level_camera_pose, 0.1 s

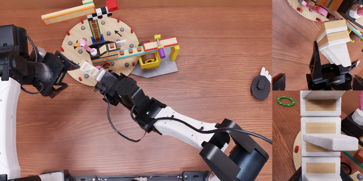R -100 728 293, -66 39 64, 56 -31 77, 31. L -184 628 259, 49 82 29, 54 -54 65, 68. Camera 895, 1 95 33, 100 -1 0
R475682323434539564556469577031 L454657315549582529554446565068

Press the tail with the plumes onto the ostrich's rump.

R472680323429529564553461576000 L455656315550582529554444563068
